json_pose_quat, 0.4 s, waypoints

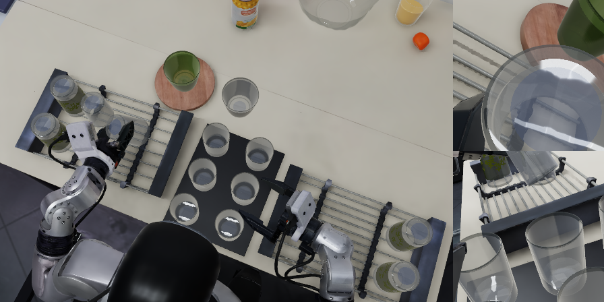R 224 -52 156, 19 98 -8, 95 -21 -23, 77. L 264 264 123, 92 9 -38, 28 -84 47, 54. Camera 41 -69 1020, 27 11 -95, 38 -93 0
{"right": {"position": [0.224, -0.052, 0.156], "rotation": [0.487, -0.618, -0.399, -0.471], "gripper": 0.077}, "left": {"position": [0.264, 0.264, 0.123], "rotation": [0.119, 0.790, 0.261, 0.543], "gripper": 0.054}}

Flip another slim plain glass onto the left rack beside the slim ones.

{"right": {"position": [0.178, -0.054, 0.118], "rotation": [0.386, -0.647, -0.494, -0.432]}, "left": {"position": [0.226, 0.327, 0.120], "rotation": [-0.077, 0.816, 0.320, 0.475], "gripper": 0.013}}
